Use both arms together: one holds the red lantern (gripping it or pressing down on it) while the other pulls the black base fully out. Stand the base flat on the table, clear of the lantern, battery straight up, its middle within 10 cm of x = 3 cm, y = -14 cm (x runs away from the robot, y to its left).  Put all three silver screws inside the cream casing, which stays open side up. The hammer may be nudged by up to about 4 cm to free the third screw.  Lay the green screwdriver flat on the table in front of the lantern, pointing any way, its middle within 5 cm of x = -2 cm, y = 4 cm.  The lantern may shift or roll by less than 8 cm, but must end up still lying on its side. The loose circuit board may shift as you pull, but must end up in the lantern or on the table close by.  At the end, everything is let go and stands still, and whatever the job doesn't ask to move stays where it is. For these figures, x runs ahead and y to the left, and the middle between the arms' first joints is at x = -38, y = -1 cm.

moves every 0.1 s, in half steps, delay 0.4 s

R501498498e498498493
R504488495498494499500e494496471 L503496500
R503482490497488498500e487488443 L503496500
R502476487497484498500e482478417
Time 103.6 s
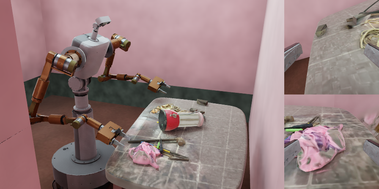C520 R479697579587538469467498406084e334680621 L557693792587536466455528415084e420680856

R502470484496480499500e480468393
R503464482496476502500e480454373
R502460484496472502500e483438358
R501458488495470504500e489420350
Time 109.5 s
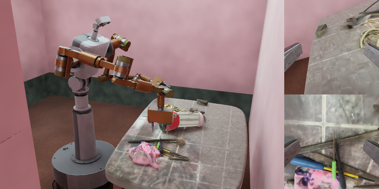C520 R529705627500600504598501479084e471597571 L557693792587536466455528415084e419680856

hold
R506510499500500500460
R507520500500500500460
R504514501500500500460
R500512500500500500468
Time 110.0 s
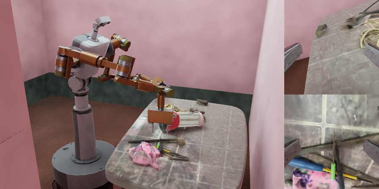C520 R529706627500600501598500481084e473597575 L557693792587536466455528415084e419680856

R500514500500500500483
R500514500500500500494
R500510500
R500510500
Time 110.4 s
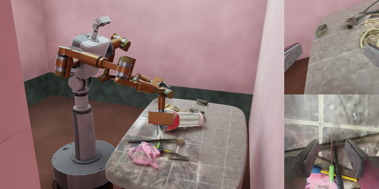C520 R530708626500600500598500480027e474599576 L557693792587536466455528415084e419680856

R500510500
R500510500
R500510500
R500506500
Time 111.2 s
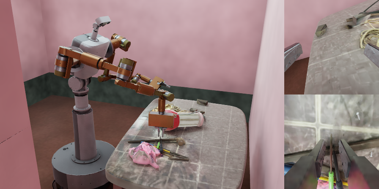C520 R530712627500600500598500480016e474601577 L557693792587536466455528415084e419680856

R499510502
R499512502
R499512502
R499510502
R500510500
R502506501
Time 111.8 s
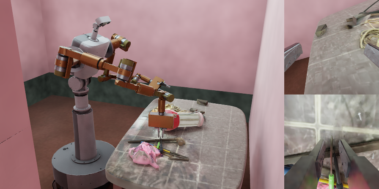C520 R530714627500600500598500480016e474602577 L557693792587536466455528415084e419680856

hold
hold
hold
hold
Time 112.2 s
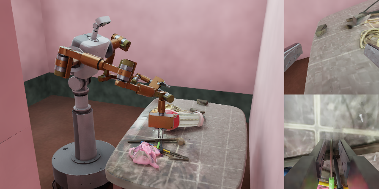C520 R530715627500600501598500480016e474603578 L557693792587536466455528415084e419680856

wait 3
R500502497498500499493
R500502497500500500493
R498504496498500499492
R498500499500500500493
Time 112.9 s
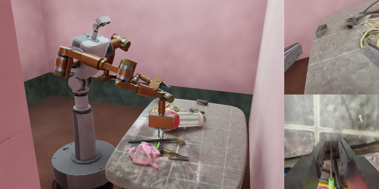C520 R530715628500600501598500480016e474603578 L557693792587536466455528415084e419680856

hold
hold
hold
hold
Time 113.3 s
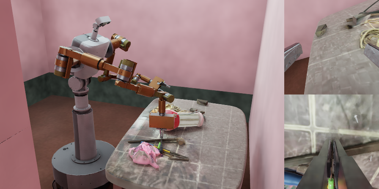C520 R532715627502600500598498480001e474603578 L557693792587536466455528415084e419680856

R497472500
R497440500
R501460498
R504488498
hold
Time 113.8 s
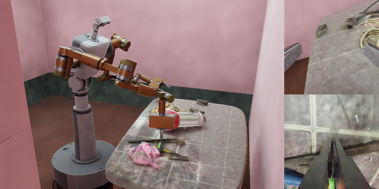C520 R530715627500600501598500481001e474602577 L557693792587536466455528415084e419680856

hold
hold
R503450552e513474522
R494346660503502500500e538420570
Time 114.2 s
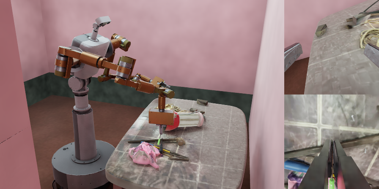C520 R531708627500600500598500480001e474598577 L557693792587536466455528415084e419680856

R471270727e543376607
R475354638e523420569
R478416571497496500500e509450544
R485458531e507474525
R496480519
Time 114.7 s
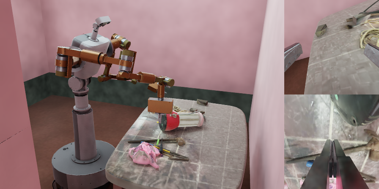C520 R528688648499600501598501478000e478590584 L557693792587536466455528415084e419680856

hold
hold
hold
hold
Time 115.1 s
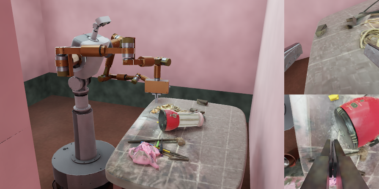C520 R524670665500600501598501480000e481578594 L557693792587536466455528415084e419680856

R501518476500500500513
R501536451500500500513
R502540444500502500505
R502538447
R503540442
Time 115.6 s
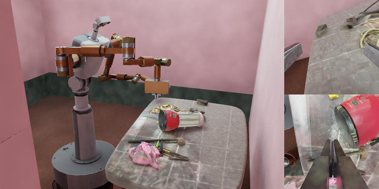C520 R524671663500600501598501480004e481578593 L557693792587536466455528415084e419680856

R503538445
R502538447
R502540444
R502540444
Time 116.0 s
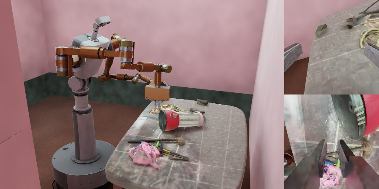C520 R525678653500600501598501479013e479582587 L557693792587536466455528415084e419680856

R503540445
R502542444
R501538446
R502538447
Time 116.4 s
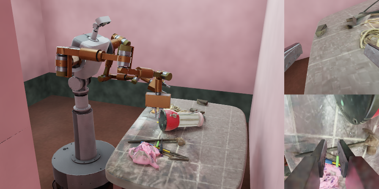C520 R525687641499600501598501479013e475586579 L557693792587536466455528415084e419680856

R503534452
R501530458
R501524466
R500514480
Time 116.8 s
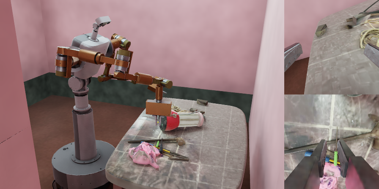C520 R526695629499600501598501479013e472590573 L557693792587536466455528415084e419680856

R500514487
R501516488
R500516490
R499514492
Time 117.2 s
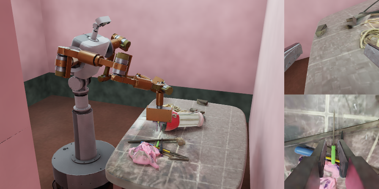C520 R526701621499600501598501479013e470593569 L557693792587536466455528415084e419680856

R499510492
R499510492
R500510493
R500510493
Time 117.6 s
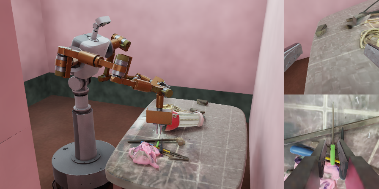C520 R526704619499600501598501479013e470595569 L557693792587536466455528415084e419680856

R499508494
R500504497
hold
hold
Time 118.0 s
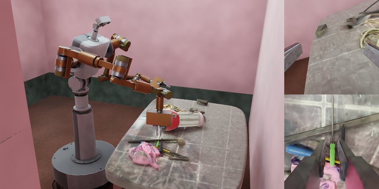C520 R526706618499600501598501479013e469596568 L557693792587536466455528415084e419680856

hold
R500510500
R500518500
R499518502500498500500
R499514502
R500512500
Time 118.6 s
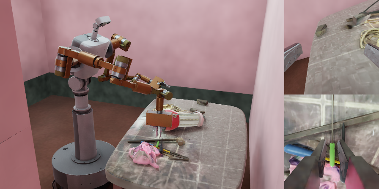C520 R526707617499600501598501479013e469596568 L557693792587536466455528415084e419680856

R500512500
R500512500
R500510500
R500506500
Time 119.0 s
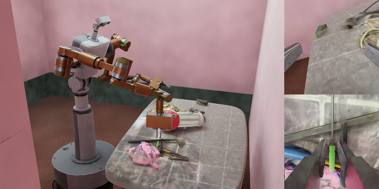C520 R526710617499600501598501480013e469598568 L557693792587536466455528415084e419680856

hold
hold
hold
hold
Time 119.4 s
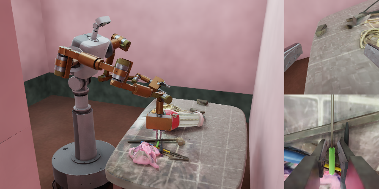C520 R526712617499600501598501480013e469600569 L557693792587536466455528415084e419680856

R500506500
R500512500
R499512502
R499510502
R500510500
R500510500
R500506500
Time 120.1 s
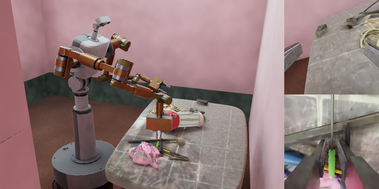C520 R526714617499600501598501480013e470601569 L557693792587536466455528415084e419680856

hold
hold
hold
R500500500500500500495
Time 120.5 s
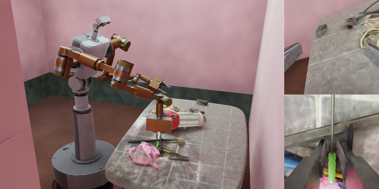C520 R526716617499600501598501480013e470602570 L557693792587536466455528415084e419680856

R500500500500500500495
R500500500500500500495
R500500500500500500495
hold
hold
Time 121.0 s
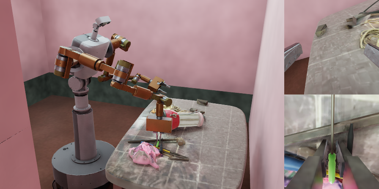C520 R526716617499600501598501480008e470602570 L557693792587536466455528415084e419680856

hold
R500500500500500500505
R500466500
R500430500
R503450500
R503486500
hold
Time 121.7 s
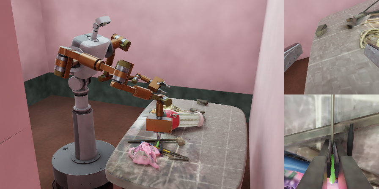C520 R526715617499600501598501480002e470601570 L557693792587536466455528415084e419680856

hold
hold
R498494516e502496504
R491478556501502498500e513488520
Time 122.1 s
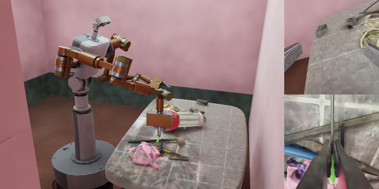C520 R527707617500600501598500480002e469596569 L557693792587536466455528415084e419680856

R482456601503506500500e524478538
R471440633503506502500e534470555
R460432645502506501500e537466565
R450432637499504502500e534462568
R446440617497504500500e529464564
R453454587e521470553
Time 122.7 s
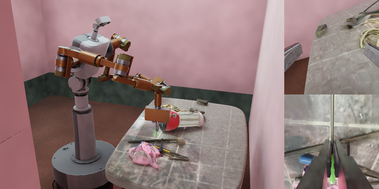C520 R523702631499600502597501476002e472594573 L557693792587536466455528415084e419680856

R469472552498500499500e512480531
R487488520e506494515
R499498502
R501500498
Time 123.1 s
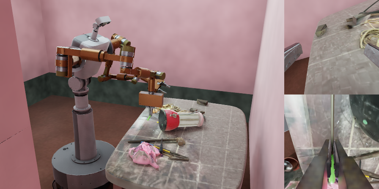C520 R513689658498600502596502472002e479587586 L557693792587536466455528415084e419680856

hold
hold
R502512517500504500500e508510519
R510544560497516500500e522536561
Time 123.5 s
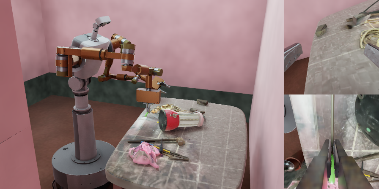C520 R510686663499600501596501472002e480585589 L557693792587536466455528415084e419680856

R509580612497526500500e534568612
R496602649500530500500e530588644
R482604661501532498500e515590651
R473586644501528498500e501578636
R474554595500516500500e496550589
R486522539e497520538
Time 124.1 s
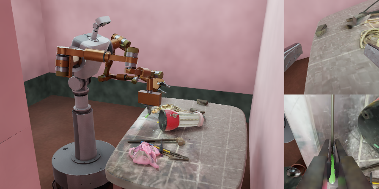C520 R513697678499600499590500457002e484594605 L557693792587536466455528415084e419680856

R497504508
hold
hold
hold
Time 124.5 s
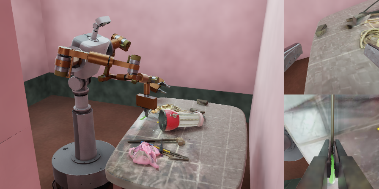C520 R508713703500600500582500443002e485608628 L557693792587536466455528415084e419680856

R500512500
R500520500
R500520500
R497516500
R498512499
R500512500
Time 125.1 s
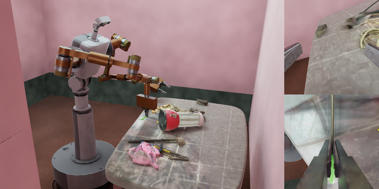C520 R509714702500600499582500442002e485609629 L557693792587536466455528415084e419680856

R500512500
R500512500
R500510500
R499506502e498514496
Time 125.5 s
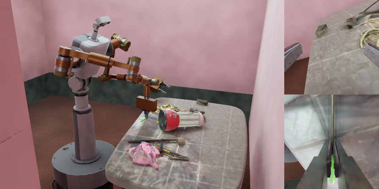C520 R508717702500600499582500442002e485611629 L557693792587536466455528415084e419680856

Re498512496
hold
hold
R501500498500500500521
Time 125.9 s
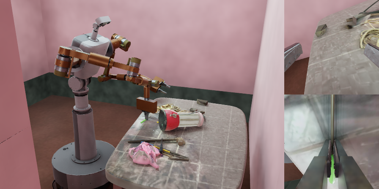C520 R508719703500600500582500442002e485612630 L557693792587536466455528415084e419680856

R500500500500500500521
R500500500500500500507
hold
hold
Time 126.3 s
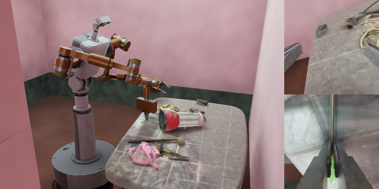C520 R508719703500600500582500442009e484614629 L557693792587536466455528415084e419680856

hold
R500474500
R500450500
R502464501
R500490500
hold
